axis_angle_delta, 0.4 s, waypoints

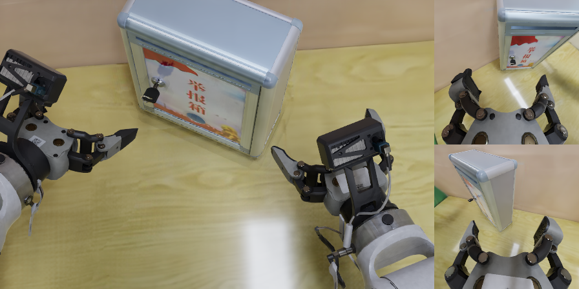R 477 -134 222, 90 35 -25, 35 -94 -4, 121. L 510 148 234, 73 -50 -47, -52 -85 10, 121. Camera 190 2 1023, 32 -1 -95, -3 -100 0

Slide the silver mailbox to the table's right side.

right position: 0.9 4.5 0.4; rotation: 0.23 -0.83 0.50 9.8
left position: 2.0 -3.0 0.4; rotation: -0.34 -0.21 -0.92 8.0
